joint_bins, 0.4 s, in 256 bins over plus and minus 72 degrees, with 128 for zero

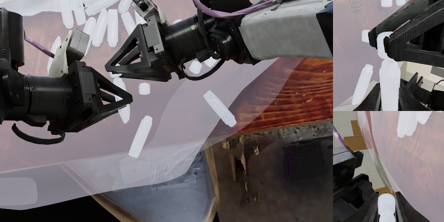R joints 22 116 56 9 -64 44, 320 60 76, -7 94 -34, 0 -34 -94, 17. L joints -7 95 45 -28 52 -16, 267 64 78, 3 -80 -59, 4 -59 80, 16. Camera 44 36 689, 31 -5 -95, -17 -98 0

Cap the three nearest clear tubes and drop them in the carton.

130 123 120 134 129 131 0 128 128 128 128 128 128 0
